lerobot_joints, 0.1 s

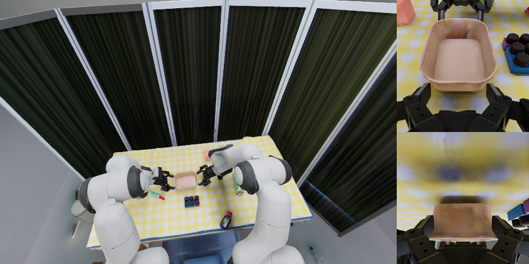R joints -8 33 19 -122 68 134 -10, 514 -11 50, -5 79 -61, -100 -8 -2, 80. L joints 12 27 -5 -129 -70 125 107, 501 164 51, 8 -79 -61, -100 -9 -2, 80. Camera -71 -7 1138, 70 -2 -72, -7 -100 -3
{"right_j1.pos": -8.1, "right_j2.pos": 33.1, "right_j3.pos": 18.8, "right_j4.pos": -122.3, "right_j5.pos": 67.7, "right_j6.pos": 133.7, "right_j7.pos": -10.2, "right_grip.pos": 94, "left_j1.pos": 12.5, "left_j2.pos": 27.4, "left_j3.pos": -4.6, "left_j4.pos": -129.2, "left_j5.pos": -69.5, "left_j6.pos": 125.0, "left_j7.pos": 107.2, "left_grip.pos": 94}

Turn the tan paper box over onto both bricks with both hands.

{"right_j1.pos": -7.9, "right_j2.pos": 27.0, "right_j3.pos": 18.0, "right_j4.pos": -122.8, "right_j5.pos": 62.0, "right_j6.pos": 126.6, "right_j7.pos": 2.4, "right_grip.pos": 94, "left_j1.pos": 12.5, "left_j2.pos": 21.0, "left_j3.pos": -4.0, "left_j4.pos": -130.3, "left_j5.pos": -63.2, "left_j6.pos": 119.3, "left_j7.pos": 94.7, "left_grip.pos": 94}
